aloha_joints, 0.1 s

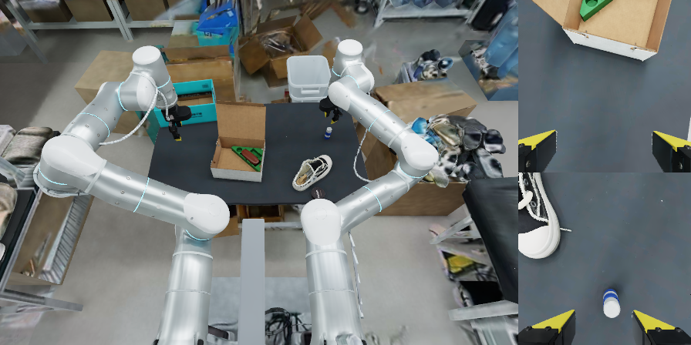R joints -11 63 8 95 -81 -2 8, 891 -371 187, 0 0 -100, 90 44 0, 49. L joints 127 86 8 96 54 14 -11, 739 392 270, 0 0 -100, -99 -12 0, 85. Camera -117 -18 1266, 53 2 -85, 0 -100 -2
[2.208, 1.497, 0.133, 1.674, 0.939, 0.240, -0.199, 0.99, -0.194, 1.104, 0.138, 1.651, -1.415, -0.028, 0.131, 0.57]

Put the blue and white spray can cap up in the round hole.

[2.208, 1.497, 0.133, 1.674, 0.939, 0.240, -0.199, 1.00, -0.188, 1.101, 0.126, 1.641, -1.424, -0.020, 0.112, 0.56]
